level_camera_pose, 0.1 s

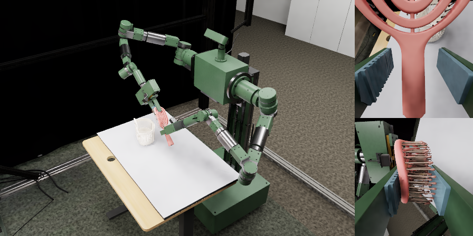R -107 989 1516, 48 61 -63, -54 77 34, 30. L -59 1074 1446, -62 65 45, 70 18 70, 52. Camera 1291, 0 56 83, 100 0 0
R473747629548561437446577534030 L485769611438565545570518570052

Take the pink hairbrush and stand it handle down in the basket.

R473747629548561437446577534000 L487767610439565545569518570052
